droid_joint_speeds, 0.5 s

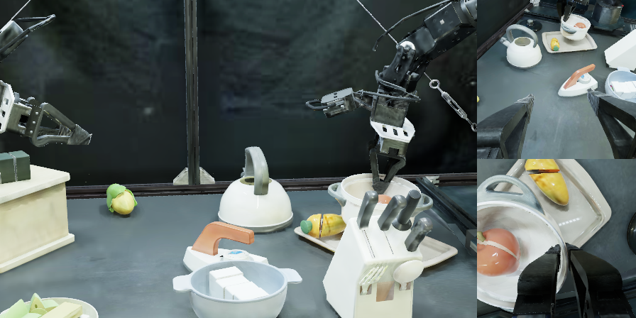R joints -46 -15 50 7 43 -34, 175 -270 81, 8 20 -98, 97 -25 3, 3. L joints 15 -40 71 -8 -12 1, 89 170 200, 27 -90 -33, -94 -32 10, 59. Camera -896 60 436, 96 -10 -27, -11 -99 0

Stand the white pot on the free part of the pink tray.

[0.01, 0.01, 0.00, -0.01, 0.00, 0.02, 1.00, 0.00, 0.00, 0.00, 0.00, 0.00, 0.00, 0.00]
